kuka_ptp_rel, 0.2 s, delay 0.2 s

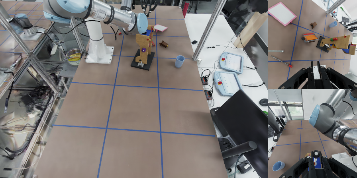R joints 42 -1 79 -172 100 140, 449 -91 491, -17 -64 -75, -98 17 9, 25. L joints -52 -82 -138 -116 -132 -81, 327 323 345, 9 -45 -89, 17 -87 46, 19. Camera 414 -1141 1008, -3 58 -82, 100 6 0

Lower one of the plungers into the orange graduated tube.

R: PTP_REL {A1 -0.21, A2 -0.66, A3 0.40, A4 0.60, A5 0.04, A6 0.15}
R: GRIP(0.0)
L: GRIP(18.6)
